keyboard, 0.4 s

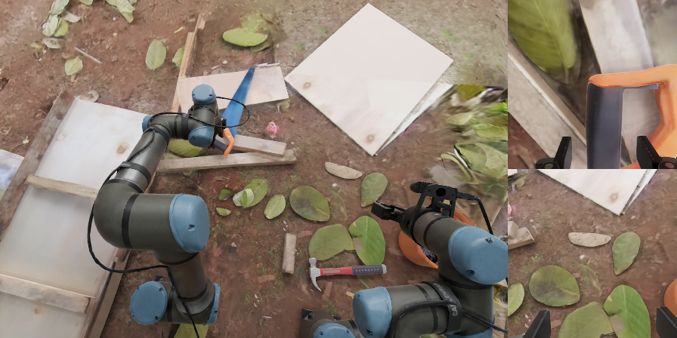R 368 709 177, 8 87 48, 98 2 -20, 88. L -158 1040 549, 0 100 -1, 53 0 85, 59. Camera 1135, 0 93 38, 100 0 0

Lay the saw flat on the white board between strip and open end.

L> d1 f21 w1 x1
